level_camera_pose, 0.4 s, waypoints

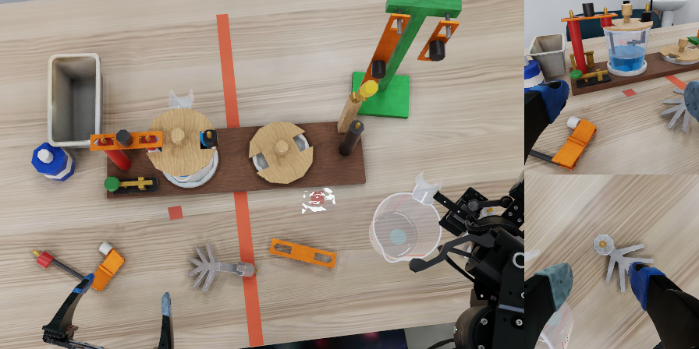R 303 729 122, 31 87 39, 79 -1 -61, 42. L -175 723 26, 25 -6 97, 97 6 -24, 93. Camera 817, 0 97 25, 100 0 0
R576682281531587539579499439042 L456681257525494597597506476093

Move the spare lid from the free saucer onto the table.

R550665287510579561598504479045
